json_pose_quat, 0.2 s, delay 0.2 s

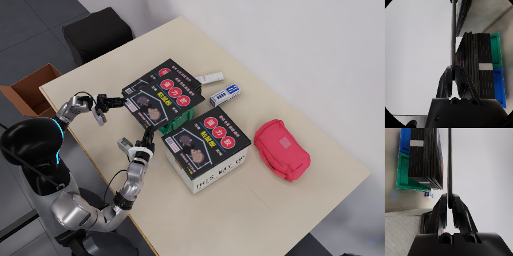R 340 14 185, 72 69 -1, 2 0 100, 7. L 321 171 186, 87 -50 -1, -1 1 -100, 7. Camera 90 -581 1151, 32 45 -84, 82 -58 0
{"right": {"position": [0.340, 0.014, 0.185], "rotation": [0.272, 0.284, 0.652, 0.649], "gripper": 0.007}, "left": {"position": [0.321, 0.171, 0.186], "rotation": [0.352, -0.356, 0.617, -0.608], "gripper": 0.007}}

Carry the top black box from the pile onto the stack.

{"right": {"position": [0.347, 0.086, 0.173], "rotation": [0.260, 0.261, 0.661, 0.653], "gripper": 0.000}, "left": {"position": [0.321, 0.242, 0.173], "rotation": [0.372, -0.374, 0.602, -0.599], "gripper": 0.000}}
